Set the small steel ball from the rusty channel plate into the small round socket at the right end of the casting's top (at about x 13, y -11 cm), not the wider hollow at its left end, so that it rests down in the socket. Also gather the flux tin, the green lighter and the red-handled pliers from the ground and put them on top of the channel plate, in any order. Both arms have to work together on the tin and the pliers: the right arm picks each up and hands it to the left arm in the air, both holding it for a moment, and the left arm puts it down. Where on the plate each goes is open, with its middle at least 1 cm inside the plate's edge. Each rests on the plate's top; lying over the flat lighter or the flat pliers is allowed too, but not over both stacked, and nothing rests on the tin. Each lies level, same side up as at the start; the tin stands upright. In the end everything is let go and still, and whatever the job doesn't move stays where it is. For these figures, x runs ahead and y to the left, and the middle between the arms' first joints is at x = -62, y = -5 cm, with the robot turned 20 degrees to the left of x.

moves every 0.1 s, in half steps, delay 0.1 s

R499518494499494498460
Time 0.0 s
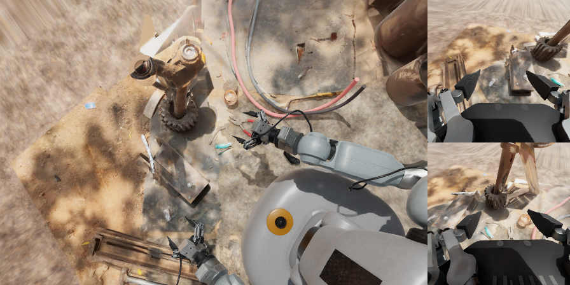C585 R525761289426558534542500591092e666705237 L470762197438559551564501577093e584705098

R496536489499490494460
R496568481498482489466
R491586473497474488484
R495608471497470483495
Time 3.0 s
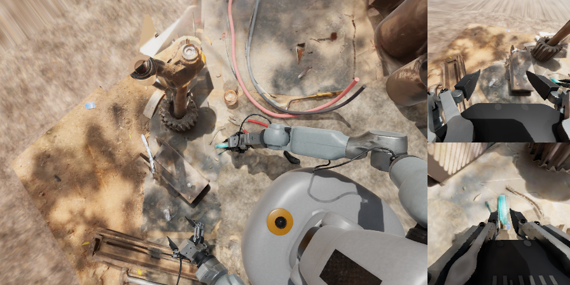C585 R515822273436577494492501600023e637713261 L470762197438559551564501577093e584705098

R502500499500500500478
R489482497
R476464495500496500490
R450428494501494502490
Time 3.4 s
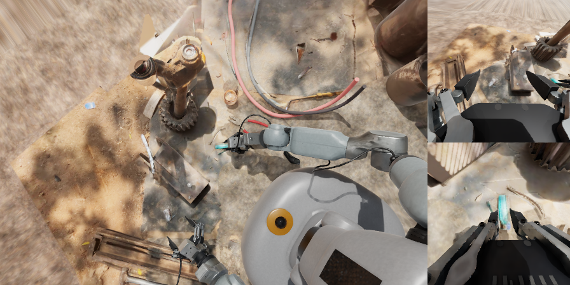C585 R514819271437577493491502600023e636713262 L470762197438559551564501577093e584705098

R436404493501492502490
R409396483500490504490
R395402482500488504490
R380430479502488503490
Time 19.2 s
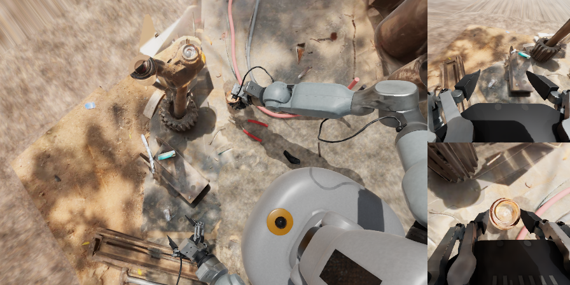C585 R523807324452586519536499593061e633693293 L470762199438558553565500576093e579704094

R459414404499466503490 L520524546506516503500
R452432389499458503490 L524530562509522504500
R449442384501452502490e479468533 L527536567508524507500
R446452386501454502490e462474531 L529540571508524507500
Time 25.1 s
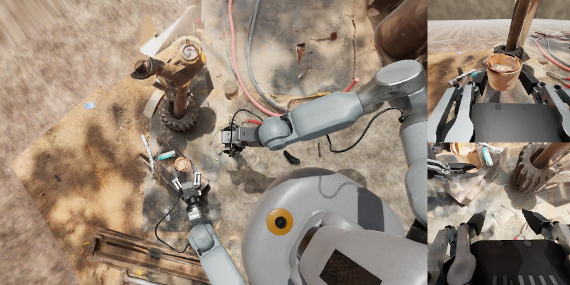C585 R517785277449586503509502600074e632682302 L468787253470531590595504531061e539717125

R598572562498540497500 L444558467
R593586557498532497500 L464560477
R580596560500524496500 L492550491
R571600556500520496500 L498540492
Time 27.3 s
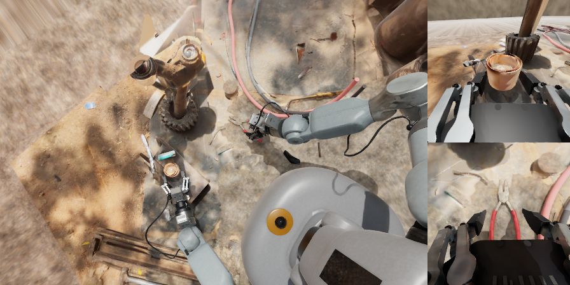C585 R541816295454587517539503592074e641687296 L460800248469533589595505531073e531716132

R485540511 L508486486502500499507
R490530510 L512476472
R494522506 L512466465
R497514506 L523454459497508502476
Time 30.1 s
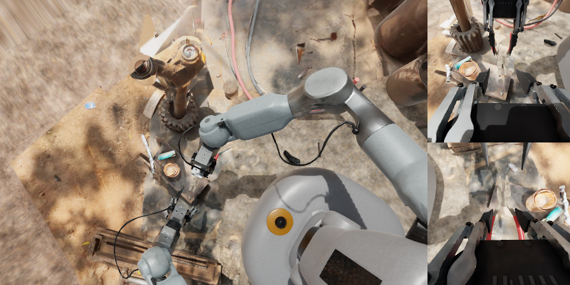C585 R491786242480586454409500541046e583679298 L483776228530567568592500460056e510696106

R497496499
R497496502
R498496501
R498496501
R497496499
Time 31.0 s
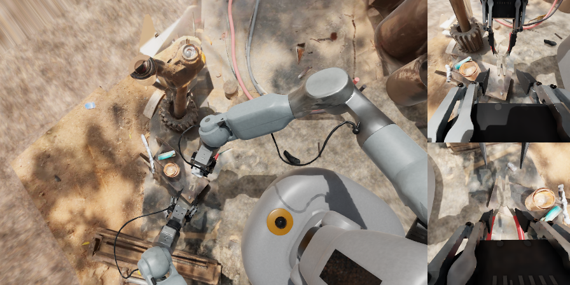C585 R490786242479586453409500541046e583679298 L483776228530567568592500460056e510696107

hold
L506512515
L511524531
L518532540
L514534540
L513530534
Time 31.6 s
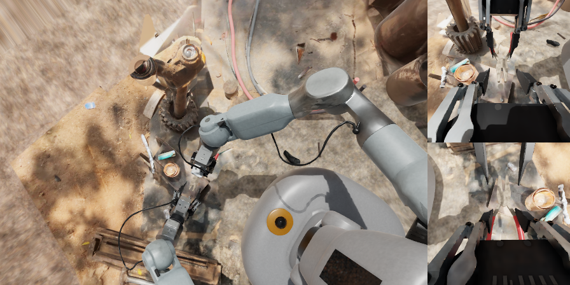C585 R490786242479586453409500541046e583679298 L486782234530567568592500460056e511699112

L511526528
L503516514500500500460
L500506507500500500460
L497500502500500500460
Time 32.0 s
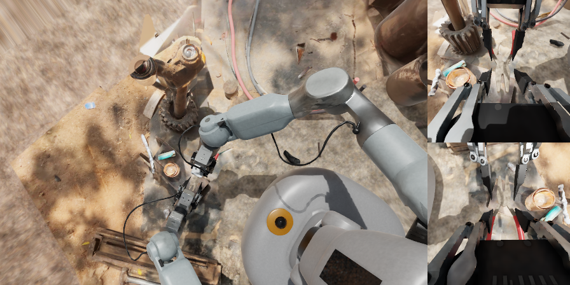C585 R490786242479586453409500541046e583679298 L488785237530567568592500460027e511701116

L499498503500500500472
L499500503500500500475
L499500503500500500475
L499500503500500500475
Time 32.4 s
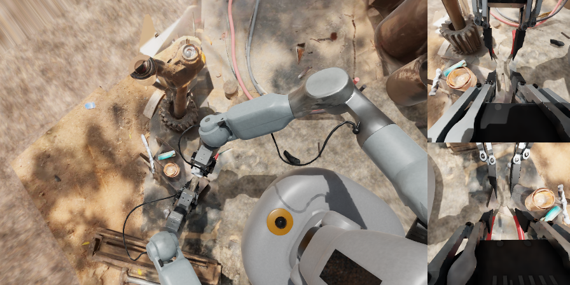C585 R490786242479586453409500541046e583679298 L488785238530567568592500460026e511701116

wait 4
R499502498500500500521
R499500498500500500521
R500500500500500500518
R502502503500500500507 L501496502
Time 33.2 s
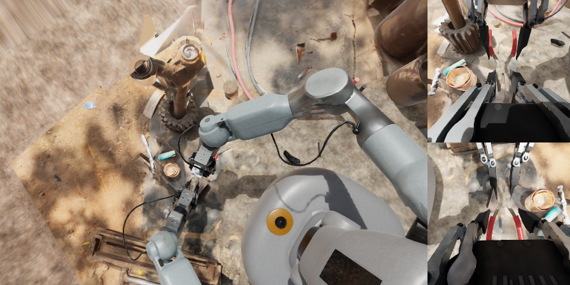C585 R490785241479586453409500541064e583679298 L487786237530568567592500460026e511701116

R502502503 L501496502
R502504503 L501496502
R502504503 L501496502
hold
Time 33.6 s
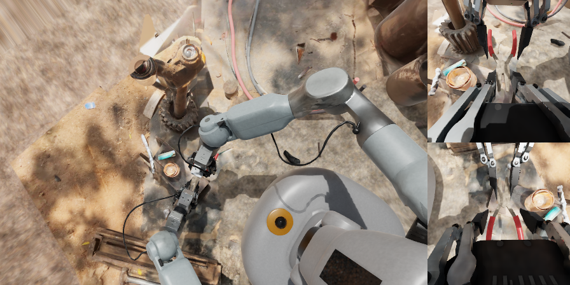C585 R490785242479586453409500541065e583679299 L487786237530567568592500460026e511701116

R505486509
R510470517
R522446538501500502526
R533430550501500502526
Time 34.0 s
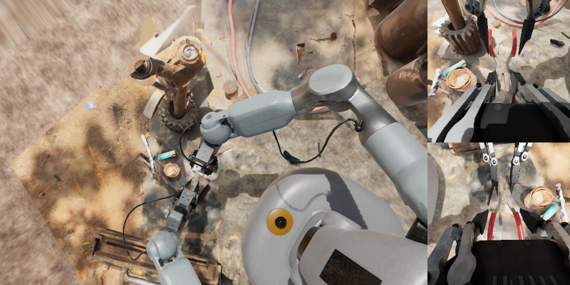C585 R493781245479586453409500541071e588676302 L488785238530567568592500460026e511701116

R547434561500500500520 L486510483503500501490
R553442560498498501507 L472520468
R545458546 L453546437499498503490
R531470533 L443558424500498504490
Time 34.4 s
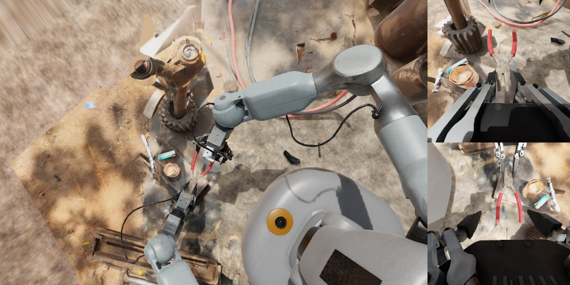C585 R503770258479586453409500541092e598669309 L483788233530566569591503459026e511701116

R513482511 L448566433
R504492502 L461570448
R498496497 L482556476
L496544489
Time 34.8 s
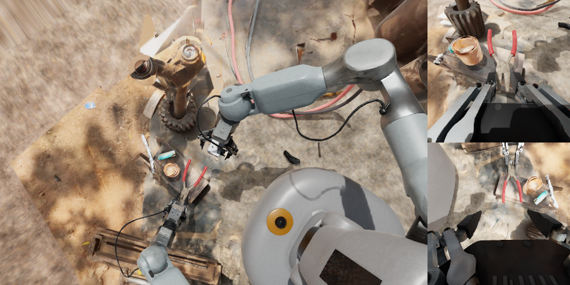C585 R505768259479586453409500541092e601667311 L475799223528566570591504460026e510701118

L500530496
L499520498
L499512498
L500506500
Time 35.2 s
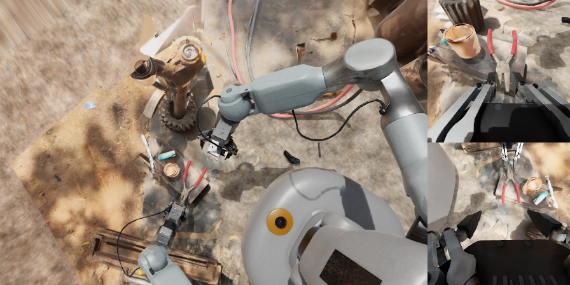C585 R505768259479586453409500541092e601667311 L475803223528566570592503460026e510702121

L502504499
hold
L503504501
L503504501
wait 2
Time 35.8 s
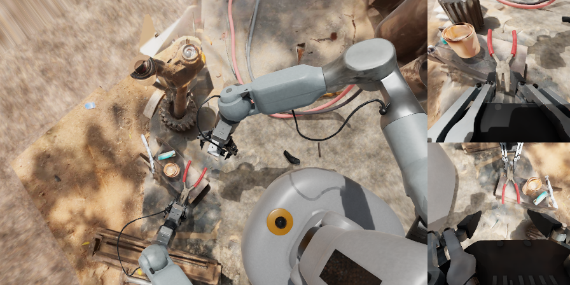C585 R505768259479586453409500541092e601667311 L476803223528566570591503460026e510702122

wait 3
L500500500501500502519
L500500500501500502519
L502500499500502500516
L501502495498502501507
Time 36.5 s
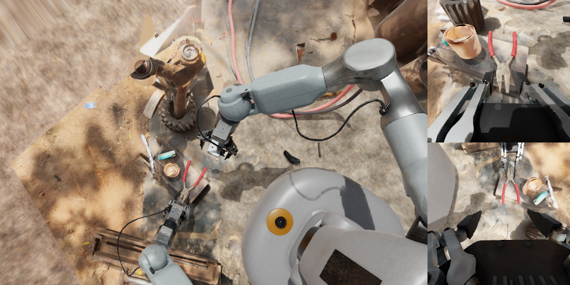C585 R505768259479586453409500540092e601667311 L476803223528566570591504460042e510702122

L498502497
hold
hold
hold
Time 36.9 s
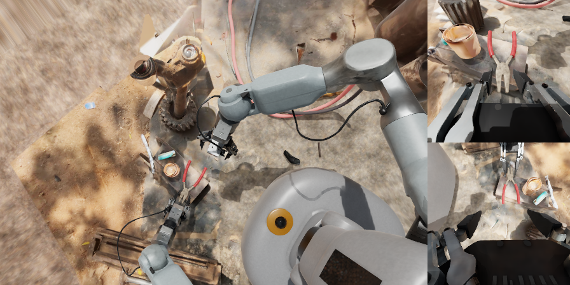C585 R505768259479586453409500540092e601667311 L475803223528566569591504459043e510702120

L496484489
L493466479
L485434465502500499540
L482412457502500499540
L477402451501500502539
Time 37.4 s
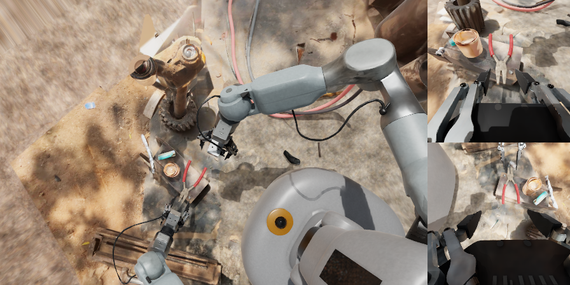C585 R505768259479586453409500540092e601667311 L472793215528567569592503460071e509697111

L481402451503502501521
L488424463503502501509
L490446474
L501472490
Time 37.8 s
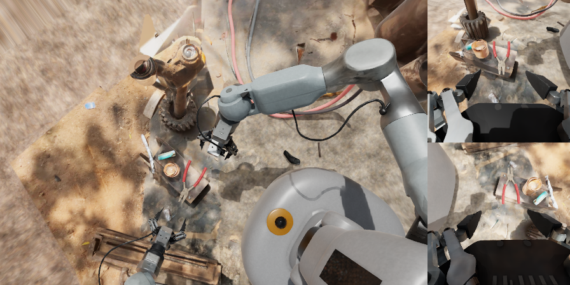C585 R505768259479586453409500540092e601667311 L469779207528566569591504460091e508691100

L502490499
L504500502
hold
hold
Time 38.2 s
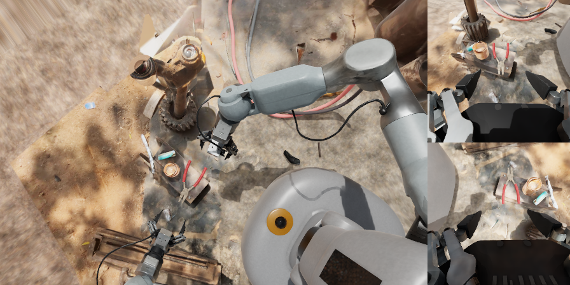C585 R505768259479586453409500540092e601667311 L469776206528566570591505459091e508689098

hold
hold
hold
hold
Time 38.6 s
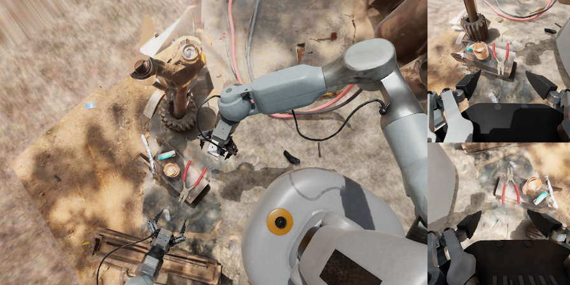C585 R505768259479586453409500540092e601667311 L469776206528566570591505459091e508689099

hold
hold
hold
hold
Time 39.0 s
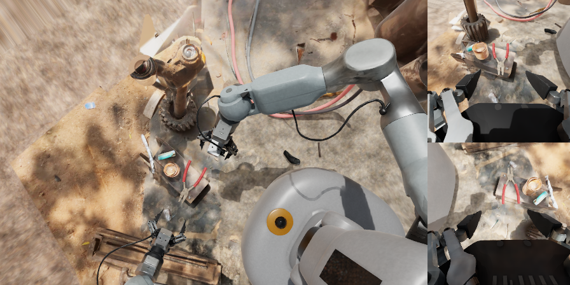C585 R505768259479586453409500540092e601667311 L469776206528566570591504459091e508689099

hold
hold
hold
hold
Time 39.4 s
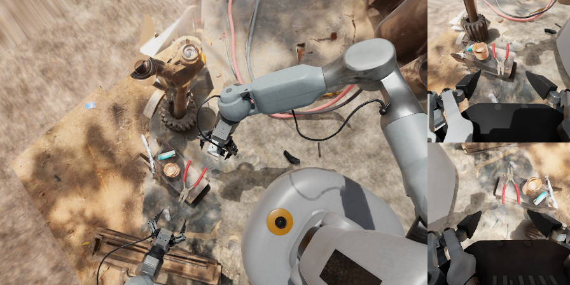C585 R505768259479586453409500540092e601667311 L469776206528566570591504459091e508689099

done
